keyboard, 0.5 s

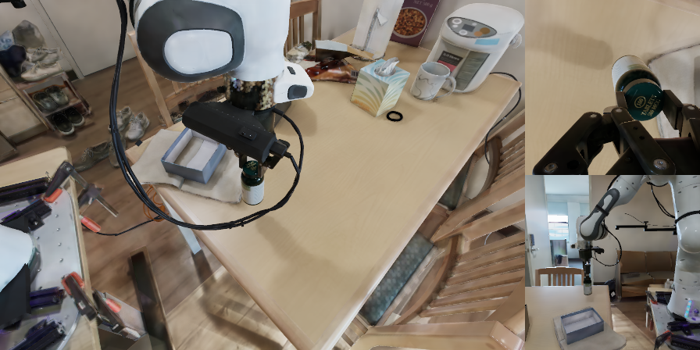R -21 403 343, -3 100 -1, -86 -2 50, 40. Camera 581, 0 78 62, 100 0 0

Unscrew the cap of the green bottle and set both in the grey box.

> a47 r5 w41 e2 x40
